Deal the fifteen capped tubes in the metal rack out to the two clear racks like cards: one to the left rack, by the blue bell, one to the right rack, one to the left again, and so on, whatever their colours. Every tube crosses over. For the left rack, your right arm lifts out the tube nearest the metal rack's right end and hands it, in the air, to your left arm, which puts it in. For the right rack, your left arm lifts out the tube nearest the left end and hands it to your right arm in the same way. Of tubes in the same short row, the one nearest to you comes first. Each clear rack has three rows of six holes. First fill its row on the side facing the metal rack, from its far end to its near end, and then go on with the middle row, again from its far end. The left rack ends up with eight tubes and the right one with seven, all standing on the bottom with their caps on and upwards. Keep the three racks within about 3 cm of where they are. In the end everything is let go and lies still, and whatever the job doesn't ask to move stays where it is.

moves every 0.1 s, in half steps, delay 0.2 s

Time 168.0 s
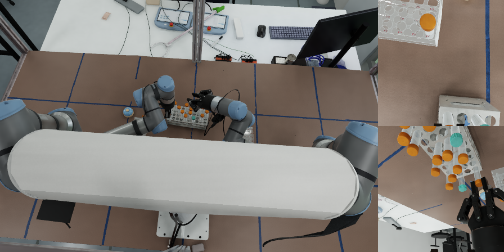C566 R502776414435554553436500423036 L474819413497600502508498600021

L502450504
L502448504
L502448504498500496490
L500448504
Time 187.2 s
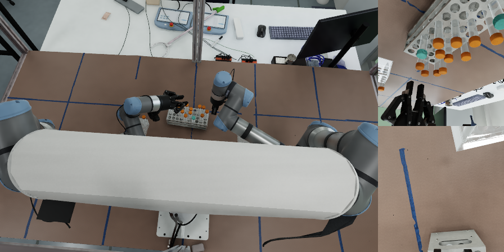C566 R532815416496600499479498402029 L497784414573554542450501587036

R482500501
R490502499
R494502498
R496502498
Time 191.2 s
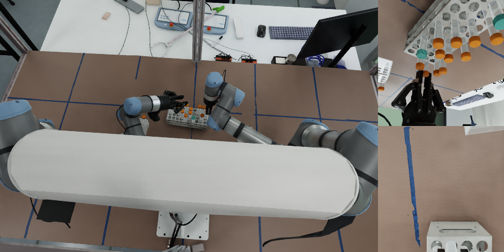C566 R528821417497600498483498401021 L497784414573554542450501587036

R492452505
R494448504502500498490
R494448502
R494448502
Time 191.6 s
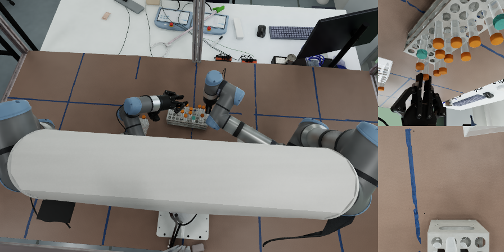C566 R528817417498600498483498401021 L497784414573554542450501587036

R494446502
R494446502502498498490
R494446502
R496446502
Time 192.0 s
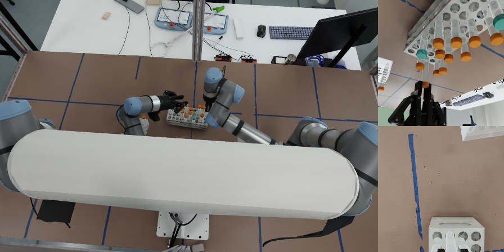C566 R528812417499600499483498401021 L497784414573554542450501587036

R496446502
R496458502
R496470502
R496480502
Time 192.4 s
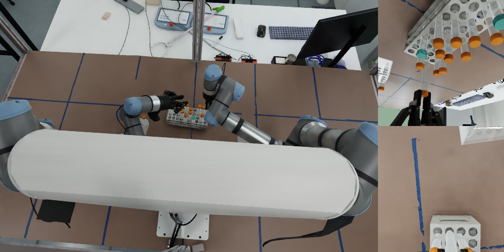C566 R527806417500600499484499401021 L497784414573554542450501587036

R496488502
R496492502
R498496500
hold
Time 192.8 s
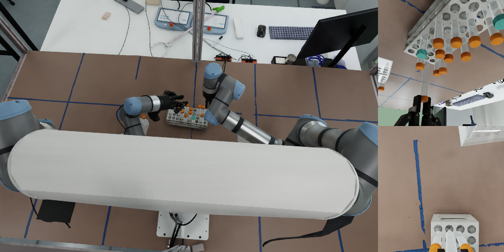C566 R527804417500600499484499401021 L497784414573554542450501587036

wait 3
R496498500500498500490
R484486501500488500490
R464468505500476500490
R444448506500460500490
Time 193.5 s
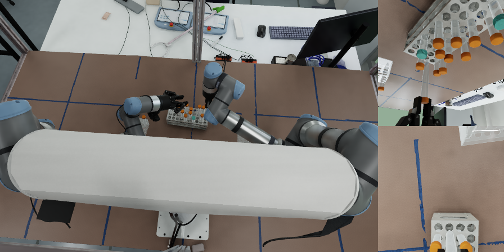C566 R527803417499600499485499401021 L497784414573554542450501587036

R424428508500446498490
R410410505500436498490
R400396504500428498490
R398388500500424500490
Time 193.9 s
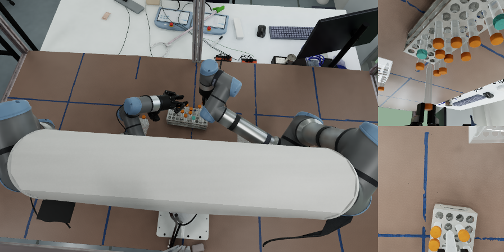C566 R520796418499600499502499400021 L497784414573554542450501587036

R399386496500424500490
R407392491500430500490
R421406490500440500490
R441430490500454500490
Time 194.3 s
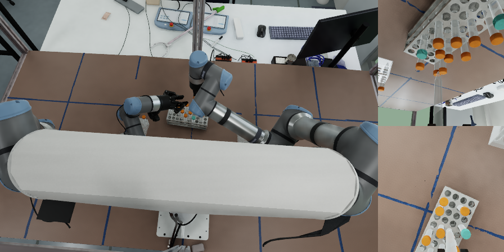C566 R508783418500600500533500406021 L497784414573554542450501587036

R461454493500470500490
R477474494498482500490
R488488495498490498490
R494496496
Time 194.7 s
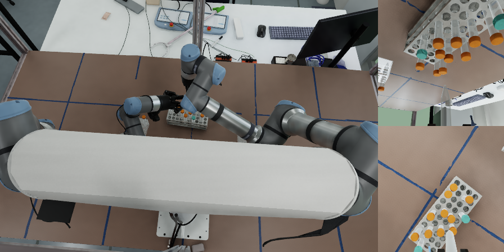C566 R501774417499600500549500413021 L497784414573554542450501587036

R496500498
hold
hold
hold
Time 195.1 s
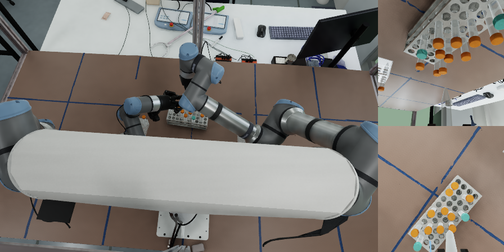C566 R500773417500600499551499414021 L497784414573554542450501587036

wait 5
L506490504498500500500
L513480507496500500500
L519470509494500500500
L521462512492500501500
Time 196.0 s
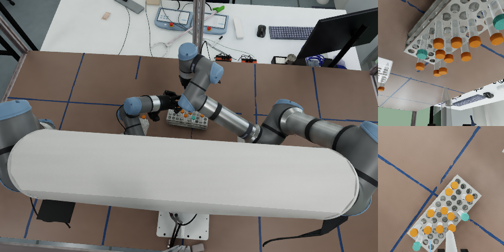C566 R500774417500600499551499414021 L497784414573555541450501587036

L521462512494500498500
L515472509
L511480507
L506488504
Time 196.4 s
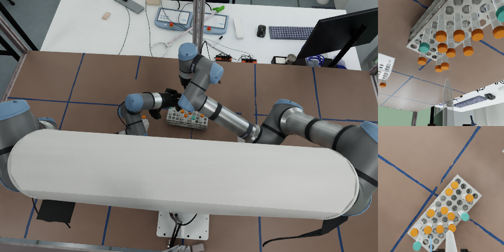C566 R500774417500600499551499414021 L500780416573556540450503587036

L502492504
L502494502
L500494502
L500496502
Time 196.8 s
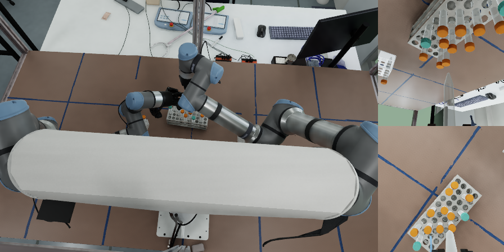C566 R500774417500600499551499414021 L500779416573556540450504586036

L500496502
hold
hold
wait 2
L500502500500500500464
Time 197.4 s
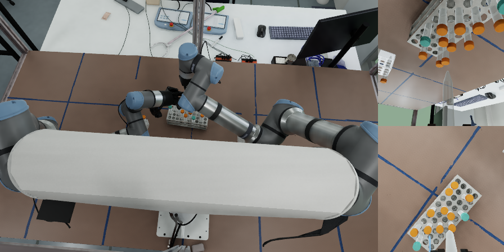C566 R500774417500600499551499414021 L500779416573556540450504586036

L500502500500500502464
L500502500500500502464
hold
L500500498500500500478
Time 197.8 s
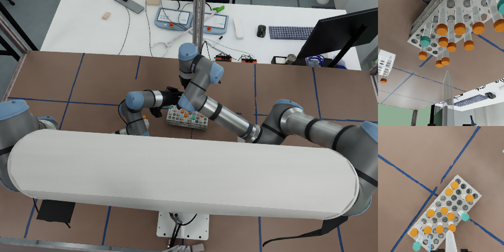C566 R500774417500600499551499414021 L500779416573556540450504586023

L500500500500500500485
L500500500500498500485
L500500500500498500485
R502500500500500500516
R502500498500500500516
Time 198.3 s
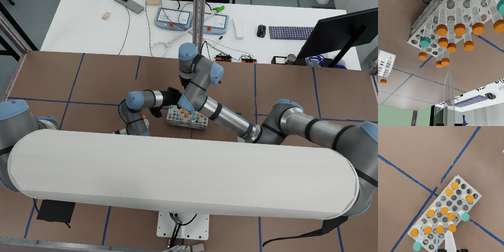C566 R500774417500600499551499414021 L500779416572556540450504586015

R504488500500500500516
R506476502500500500516
R504478502500500500514
R502480504
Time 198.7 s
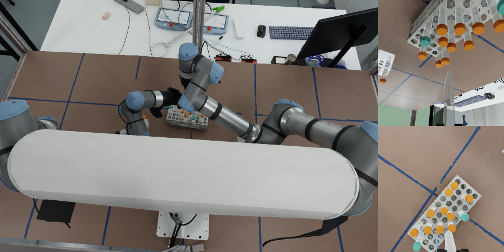C566 R501773417500600499551498414036 L500778416572556540449504586015

R498484502
R498490502
R496492500
R496494500
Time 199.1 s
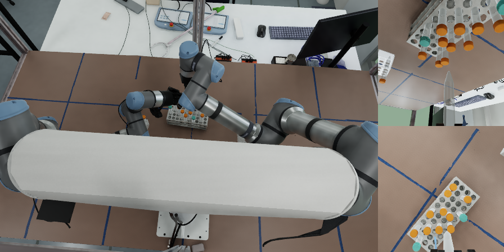C566 R501772417501600498551498414036 L500779416572556540449504586015

R496496500
hold
hold
hold
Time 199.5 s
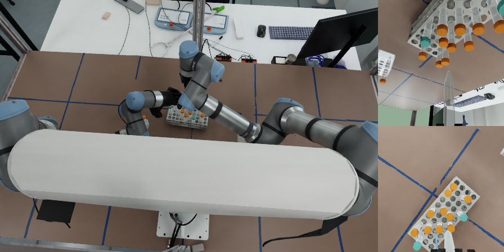C566 R501771417500600499551499414036 L500779416572556540449504586015

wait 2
L488512499
L451542492500490500490
L398584482500480500490
L337622466500468500490
L279642449500458500490
L314614456500466500490
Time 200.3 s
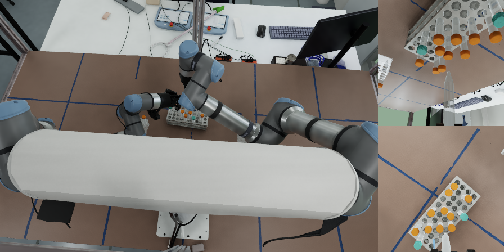C566 R501771417500600499551499414036 L493785415570556544445504583015

L285608446502462502490
L267590442504460502490
L314566452504468502490
L304550451506468502490
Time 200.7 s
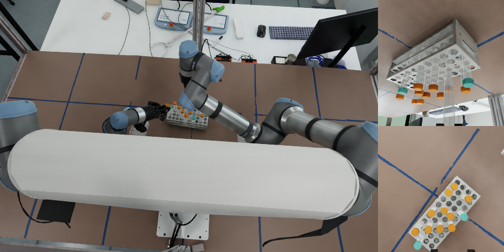C566 R501771417500600499551499414036 L467801409562557555432503573015

L320532456506472500490
L347520464506476500490
L392512474504484500490
L433504483502490500490
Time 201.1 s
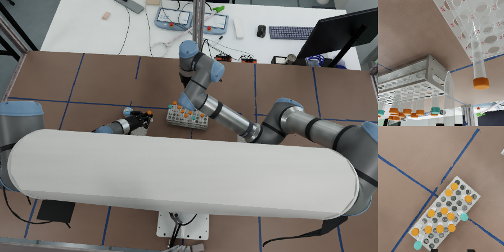C566 R501771417500600499551499414036 L444807403554556564423501564015

L465500491
L484498495
L494498496
hold
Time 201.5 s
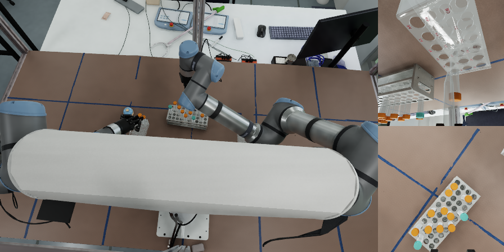C566 R501771417500600499551499414036 L436808401551555566421500561015

hold
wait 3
R502504498500514500500 L500512504
R504508494500528500500 L501524508496500498490
R505512492500540500500 L501534508
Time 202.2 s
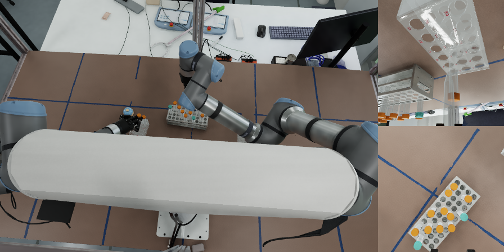C566 R501771417500600499551499414036 L436807401551555566420500561015

R505514490502548502500 L500542506
R505514490502552502500 L500544506
R507516489502554500500 L500544504
R505512492500542500500 L500534502
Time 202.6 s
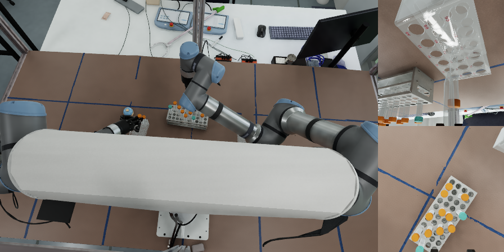C566 R502772417500600499535499406036 L436811402551555566420502561015

R503510492500542500500 L500534500
R503510492500542500500 L500532500
R502506494500534500500 L500524500
R502508494502538500500 L500524502
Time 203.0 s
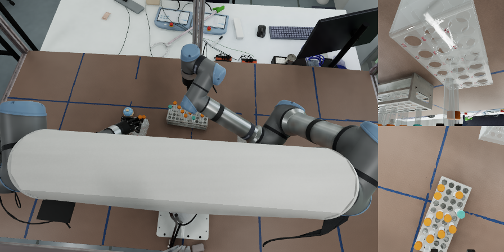C566 R503774416500600499516499401036 L436816402551556565420502561015

R502508494502542500500 L500524502
R502506494502532500500 L500520502
R502506494500536504500 L500520500
R502506494500538506500 L502522500
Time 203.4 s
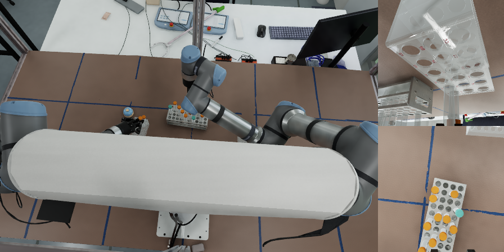C566 R503775415500600499500499400036 L436818402551556565420502561015

R500506494503540516500 L502522500
R500506494504542524500 L502522500
R500504496506542532500 L500520502
R500502498509542535500 L500520502
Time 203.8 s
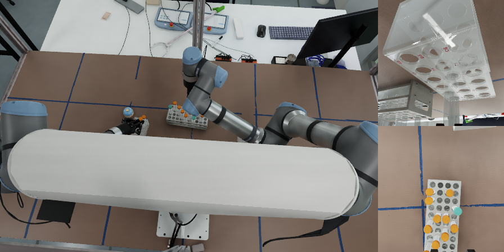C566 R503776414497600500484500401036 L436821402551556565420502561015

R500500500511540537500 L500518502
R500500500513540537500 L500518500
R500498500515540537500 L500516500
R500498500517540537500 L500514500
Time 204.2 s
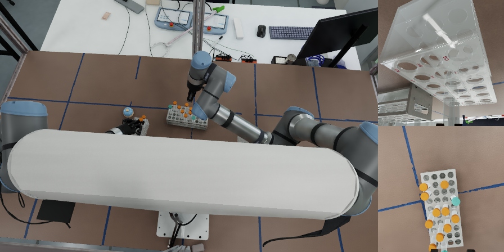C566 R503777414483598506467500405036 L436823402551556565420502561015

R500498498517540535500 L500512500
R498500498519540535500 L502512500
R498498498521540535500 L502510500
R498498498523538534500 L502510502
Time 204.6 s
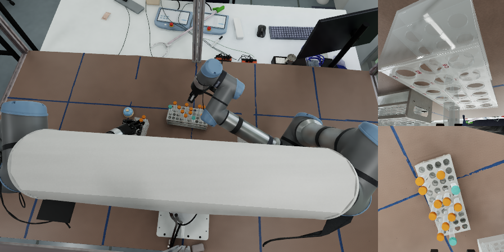C566 R503777414471594517452500412036 L436824402551556565420502561015

R498496498525530536500 L500510502
R498496498527522540500 L500510502
R496496498529514542500 L500510502
R496496498533508544500 L502510502498500502490
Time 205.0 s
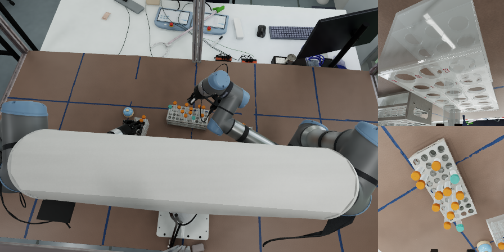C566 R503778414461587531439501421036 L436825402551556565420502561015

R496494498533504544500 L502510502
R498494498536502545500 L502510502
R498494498536500545500 L502512502498500504490
R500494498536500545500 L500510502
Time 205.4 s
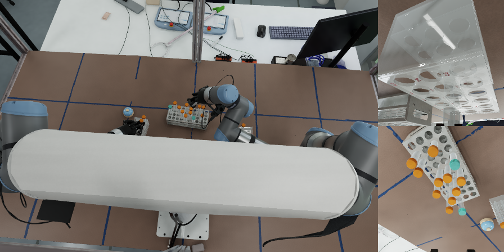C566 R503778414448574543436500423036 L436826402551556565420502561015

R500498498527500534500 L500508502
R500498498518500523500 L500506502
R500498498511500513500 L500504502
R500500498504500506500 L500504502
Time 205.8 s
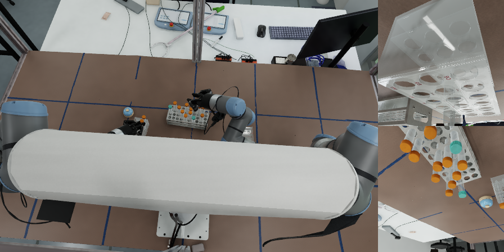C566 R503777414437558552436500423036 L436827402550557565420502560015

hold
hold
hold
hold
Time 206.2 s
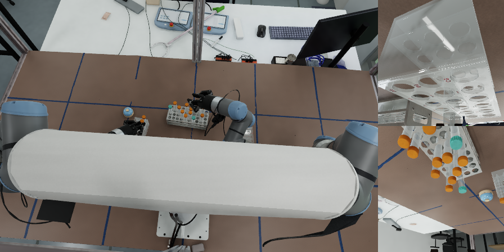C566 R503777414435555553436500423036 L436827402550557565420501560015

L500498500500500500514
L500498500500500500514
L493494490500500500514
L487490483500500500514
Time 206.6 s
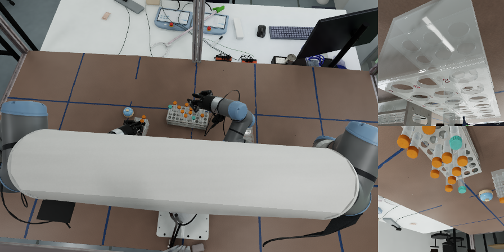C566 R503777414435555553436500423036 L436827402550557565420501560015

L482482477494500504509
L482478473489500509500
L482472475477500518500
L484468479466500527500
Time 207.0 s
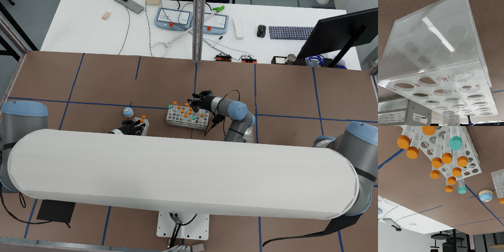C566 R503777414436555553436500423036 L435826401550558564420501560029

L487464485458500531500
L489460489454500534500
L491458493455506536500
L494456494455514538500
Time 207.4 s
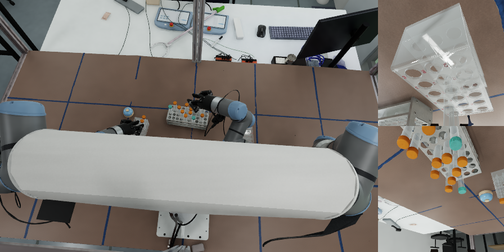C566 R503777414435555553436500423036 L433822398543572555421501561029

L498454496457524537500
L498454496459530537500
L500454496461536537500
L502456498463540537500
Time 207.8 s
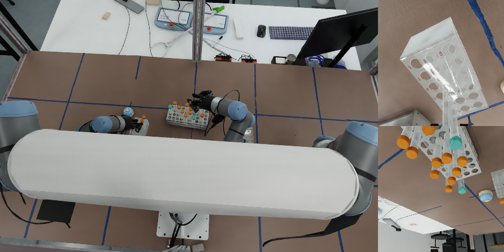C566 R503777414435555553436500423036 L433818398533587538425500566029

L504456498465542537500
L506458500467544537500
L510458499471544538500
L510458499471544538500
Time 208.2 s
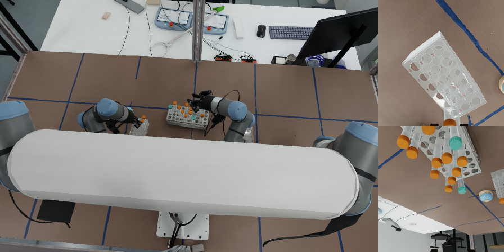C566 R503777414435555553436500423036 L433813398522596519437499578029

L510466499478534530500
L506476500485524519500
L504484498493514511500
L502492498496506504500
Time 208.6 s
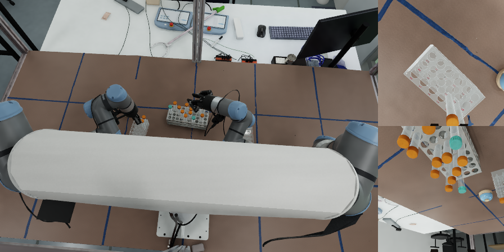C566 R503777414435555553436500423036 L434809398510599506451500587029

L502496500
hold
hold
hold
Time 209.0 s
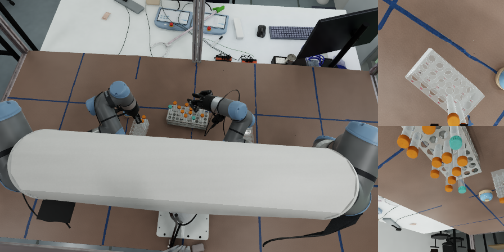C566 R503777414435555553436500423036 L434808398508600504453501588029

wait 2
L509506507500504502500
L536516529500516502500
L577532560502532504500
L619544591502548506500
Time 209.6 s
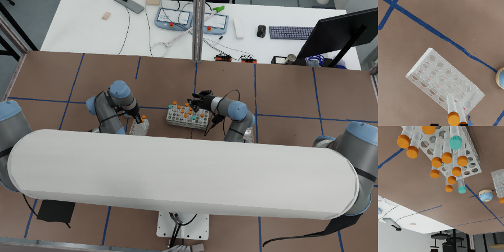C566 R503777414435555553436500423036 L435808399508600504454501589029

L661546616503562508500
L688540626503570510500
L698528623501572510500
L685514608501566508500
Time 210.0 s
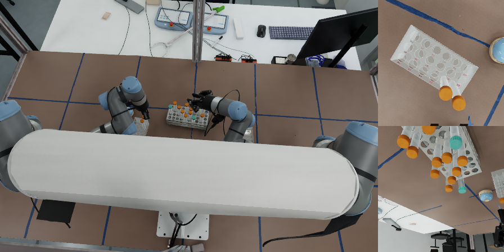C566 R503777414435555553436500423036 L450813410507600503474499596029

L649504583500552506500
L600500555500536504500
L559498532500522502500
L529500516500512502500
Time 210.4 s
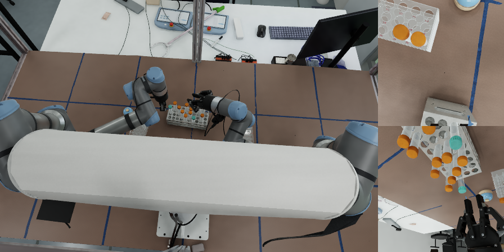C566 R503777414435555553436500423036 L471814422504600502499498600029

L513500507
L504502504
hold
hold
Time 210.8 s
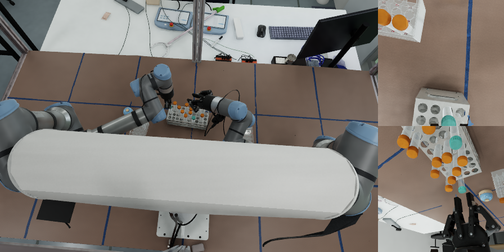C566 R503777414435555553436500423036 L475814424504600502504498600029

hold
hold
hold
hold
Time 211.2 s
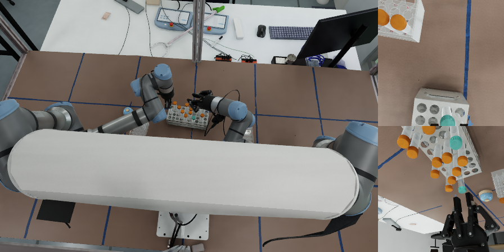C566 R503777414435555553436500423036 L475814424503600502505498600029

L500504498
L500510498
L500514498
L498516498
L498518498
L498516498
L498516498
L498514498
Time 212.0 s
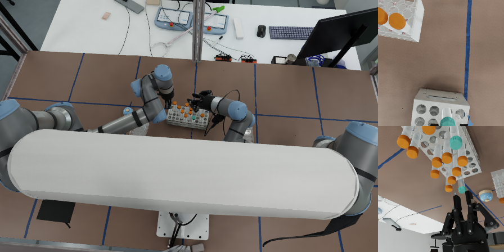C566 R503777414435555553436500423036 L475816424503600502505498600029

L498514498
L498512498
L500512500
L500510500
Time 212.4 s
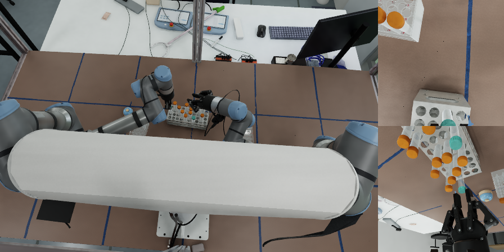C566 R503777414435555553436500423036 L475817424503600502505498600029

L500510500
L500510500
L500510498
L500510498
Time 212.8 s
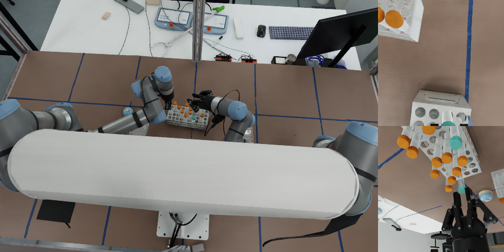C566 R503777414435555553436500423036 L475819424503600502505498600029

L500510498
L500512498
L498510498
L498508498
